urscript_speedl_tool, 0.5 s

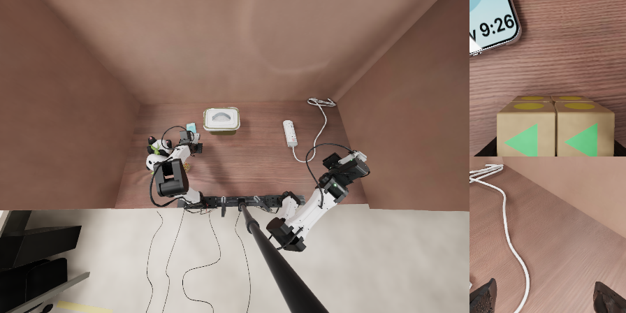R 508 606 176, 63 51 58, 68 -1 -74, 60. L -255 866 340, 4 92 39, 100 0 -10, 48. Camera 891, 0 95 30, 100 0 0

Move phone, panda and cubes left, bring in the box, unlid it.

speedl(in_tool([0.000, 0.000, 0.000, 0.00, 0.00, 0.00]), a=5) # right
rq_move(97) # right
speedl(in_tool([0.045, 0.002, -0.146, 0.09, 0.04, -0.19]), a=5) # left
rq_move(175) # left
